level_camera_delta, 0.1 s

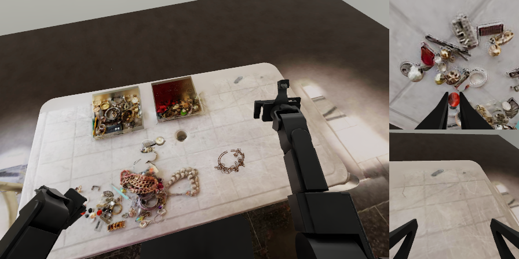R 289 500 405, 7 50 86, 99 -15 0, 99. L -365 635 47, 0 100 0, 53 0 85, 14. Base. Camera 650, 1 87 50, 100 -1 0

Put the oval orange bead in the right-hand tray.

R500500500500500500499 L503497495497496498494 B500500500
